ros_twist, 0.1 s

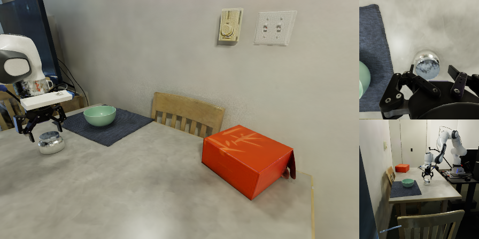R 529 284 64, -1 0 -100, -100 0 1, 87. Camera 313 -445 414, 77 49 -41, 55 -83 3

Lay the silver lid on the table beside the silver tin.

twist: {linear: {x: -0.004, y: 0.002, z: 0.004}, angular: {x: 0.00, y: 0.00, z: 0.00}}
gripper: {position: 0.088}
